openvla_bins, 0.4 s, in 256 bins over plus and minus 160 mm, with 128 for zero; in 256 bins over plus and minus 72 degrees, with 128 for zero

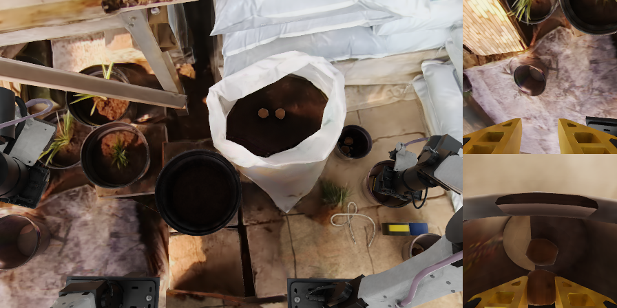R 425 95 822, -2 27 96, 96 28 -6, 16. L -352 44 495, -39 14 91, 88 33 33, 25. Camera 881, -1 -22 -97

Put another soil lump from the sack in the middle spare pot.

128 128 128 128 128 128 34 128 128 128 128 128 128 71
